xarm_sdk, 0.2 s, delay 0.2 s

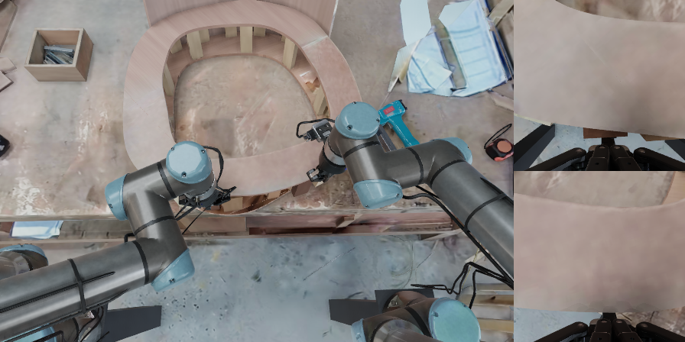R 372 -228 144, -2 -1 -100, 42 -91 0, 0. L 306 86 133, -1 0 -100, 5 -100 0, 0. Camera 80 -16 999, 34 -3 -94, -3 -100 2
right.set_servo_cartesian([371.5, -227.9, 144.1, -179.9, 1.2, 24.8])
right.set_gripper_position(0)
left.set_servo_cartesian([306.1, 86.1, 133.5, 179.8, 0.4, 3.0])
left.set_gripper_position(0)

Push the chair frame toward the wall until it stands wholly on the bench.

right.set_servo_cartesian([384.3, -227.0, 146.5, -179.9, 1.1, 24.9])
left.set_servo_cartesian([319.8, 87.0, 135.7, 179.6, 0.1, 3.1])
left.set_gripper_position(4)
